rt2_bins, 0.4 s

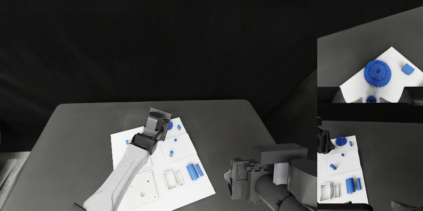R 338 -250 214, 73 0 -68, 1 -100 1, 73. L 595 -41 29, 70 -34 -63, -44 -90 -1, 31. Camera 269 -7 642, 63 -4 -77, -6 -100 1

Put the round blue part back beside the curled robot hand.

0 128 128 128 128 128 128 6 130 128 141 125 125 128 149
